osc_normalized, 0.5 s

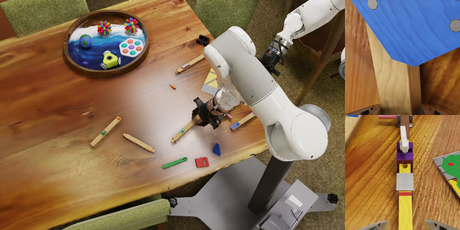R 312 -164 59, -1 78 -63, 100 1 0, 24. L 376 149 23, 40 23 -89, -92 10 -39, 24. Camera -33 693 1204, 36 -36 -86, -71 -70 0

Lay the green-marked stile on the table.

[0.000, 0.000, 0.000, 0.000, 0.000, 0.000, 0.40, 0.003, 0.000, -0.023, 0.008, 0.007, 0.013, 1.00]
